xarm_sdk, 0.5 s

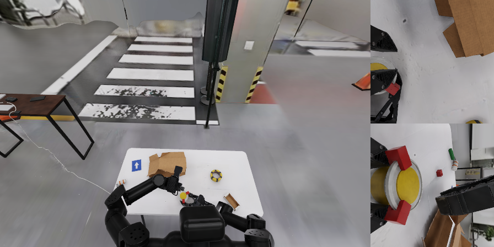R 383 66 19, 40 86 -31, 91 -42 1, 58. L 420 90 109, 27 -19 -94, -27 -96 12, 31. Camera -52 58 1299, 70 1 -71, 3 -100 2
right.set_servo_cartesian([382.9, 65.9, 19.1, 178.5, -72.1, 66.7])
right.set_gripper_position(455)
left.set_servo_cartesian([419.8, 89.9, 109.5, 172.7, -17.9, -13.5])
left.set_gripper_position(246)

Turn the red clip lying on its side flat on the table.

right.set_gripper_position(352)
left.set_servo_cartesian([422.4, 130.8, 102.1, 168.9, -15.7, 8.3])
left.set_gripper_position(288)
